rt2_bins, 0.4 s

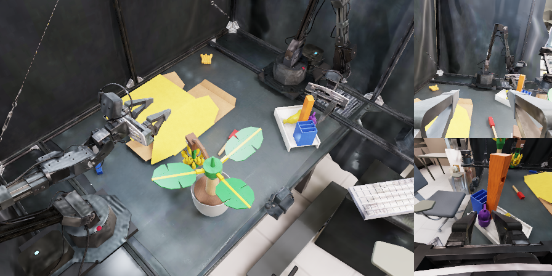R -226 -286 86, -14 94 -32, 99 15 0, 35. L 12 176 305, 4 -100 1, -99 -3 10, 63. Camera -510 512 918, 45 -44 -78, -71 -71 0

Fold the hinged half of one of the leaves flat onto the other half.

0 130 122 132 127 128 127 117 128 128 128 128 128 128 0
